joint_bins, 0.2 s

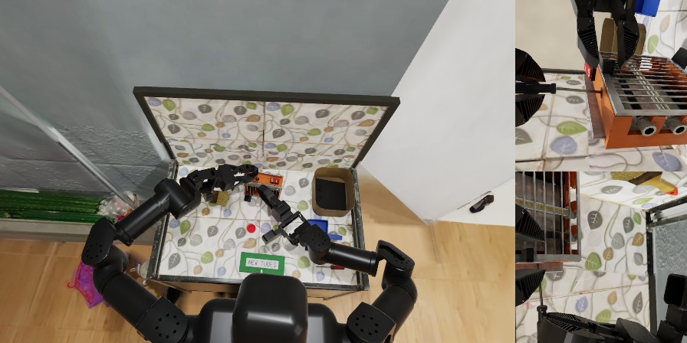R joints -55 -44 90 -114 28 33 -14, 513 33 163, 75 66 -4, 5 0 100, 31. L joints -77 59 -77 -105 -107 -19 21, 545 64 257, 41 -85 -34, 90 43 0, 14. Camera 51 26 1262, 44 2 -90, 5 -100 0

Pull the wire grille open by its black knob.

128 128 128 128 128 128 128 80 130 128 127 129 126 131 128 0
